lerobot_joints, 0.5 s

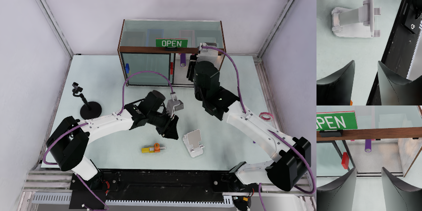R joints 39 77 70 -3 39 10, 383 -123 338, 99 -1 -14, -2 -100 -6, 36. L joints -48 91 57 -13 35 -9, 178 -44 123, -5 -80 -60, -78 -34 52, 34. Camera -169 6 955, 51 2 -86, 2 -100 -2
{"right_j1.pos": 39.0, "right_j2.pos": 77.3, "right_j3.pos": 69.5, "right_j4.pos": -2.7, "right_j5.pos": 39.5, "right_j6.pos": 10.1, "right_grip.pos": 42, "left_j1.pos": -48.2, "left_j2.pos": 91.1, "left_j3.pos": 57.3, "left_j4.pos": -13.3, "left_j5.pos": 35.2, "left_j6.pos": -9.3, "left_grip.pos": 39}

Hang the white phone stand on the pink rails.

{"right_j1.pos": 38.2, "right_j2.pos": 77.6, "right_j3.pos": 68.7, "right_j4.pos": -4.4, "right_j5.pos": 39.6, "right_j6.pos": 8.9, "right_grip.pos": 41, "left_j1.pos": -52.9, "left_j2.pos": 97.8, "left_j3.pos": 57.5, "left_j4.pos": -5.5, "left_j5.pos": 32.7, "left_j6.pos": -14.1, "left_grip.pos": 39}
